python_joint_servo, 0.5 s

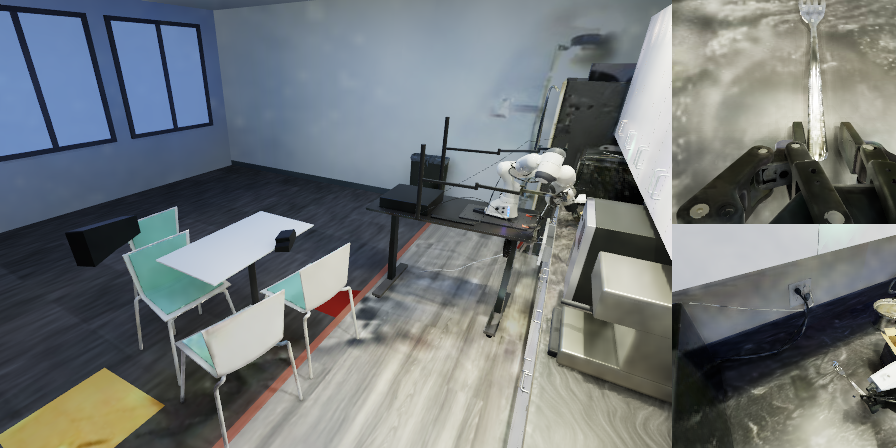R joints -66 62 64 -150 -142 124 -75, 462 130 17, 59 1 -81, 2 -100 0, 31. Camera 162 -2722 1048, -46 78 -41, 86 51 0
arm.servo_j([-1.153, 1.090, 1.123, -2.613, -2.481, 2.158, -1.317])
arm.gripper.move(0.031)

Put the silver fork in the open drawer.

arm.servo_j([-1.153, 1.101, 1.121, -2.613, -2.484, 2.157, -1.318])
